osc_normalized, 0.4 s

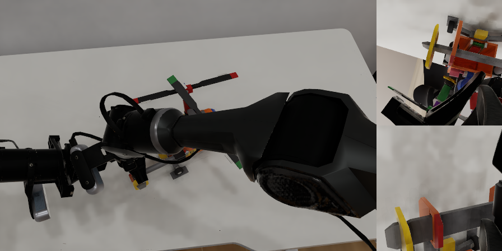R 336 112 107, 35 12 -93, 87 33 37, 13. L 311 169 118, 18 -85 -49, 91 33 -26, 11. Camera 19 24 718, 51 -6 -86, -11 -99 0

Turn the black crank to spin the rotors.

[0.000, 0.000, 0.000, 0.000, 0.000, 0.000, 0.92, 0.038, 0.014, -0.023, 0.000, 0.000, 0.000, 1.00]
